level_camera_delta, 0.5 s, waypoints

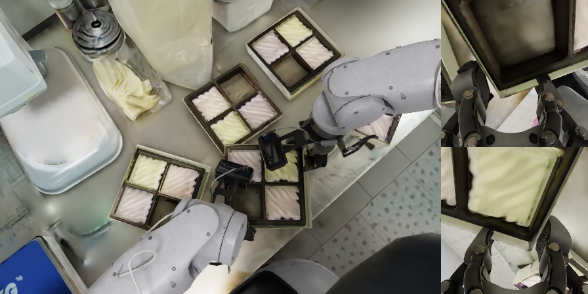R 177 806 221, -15 97 -18, -24 14 96, 56. L 28 809 75, 18 98 12, 94 -14 -31, 57. Camera 881, 0 96 29, 100 0 0

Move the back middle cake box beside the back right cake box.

R297488518501455500499 L362486478502456500498
